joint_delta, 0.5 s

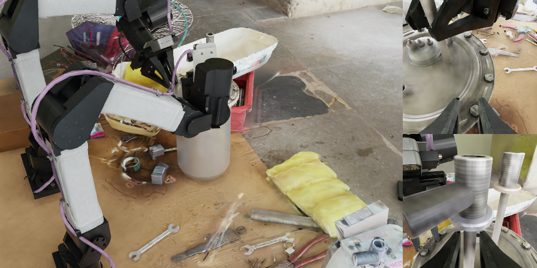R joints 11 87 53 28 -65 -9, 356 30 298, 25 97 -5, 97 -25 5, 17. L joints 7 87 78 -68 55 75, 309 86 259, 22 -80 -55, -96 -27 0, 18. Camera -86 -905 859, 35 74 -58, 90 -44 0

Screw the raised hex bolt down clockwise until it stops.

R500500500500500500483 L500497502497510498499
